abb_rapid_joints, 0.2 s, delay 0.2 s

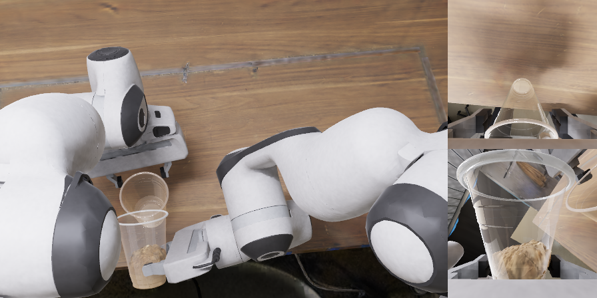R joints -9 20 44 -150 112 119 -69, 262 139 155, -12 98 -17, 54 -8 -84, 70. L joints -3 18 -7 -128 -6 122 33, 443 158 119, -42 -6 -90, 13 -99 0, 78. Camera 4 39 1145, 43 -4 -90, -10 -99 0
T_ROB_R: MoveAbsJ [-8.7,20.5,43.9,-150.3,111.9,118.6,-68.9], vmax, fine, tool0;
T_ROB_R: g_MoveTo 70.4;
T_ROB_L: MoveAbsJ [-2.9,18.1,-6.7,-128.4,-6.0,122.0,32.7], vmax, fine, tool0;
T_ROB_L: g_MoveTo 77.9;

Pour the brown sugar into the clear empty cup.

T_ROB_R: MoveAbsJ [-8.9,20.0,44.1,-150.5,111.9,118.5,-66.7], vmax, fine, tool0;
T_ROB_R: g_MoveTo 69.5;
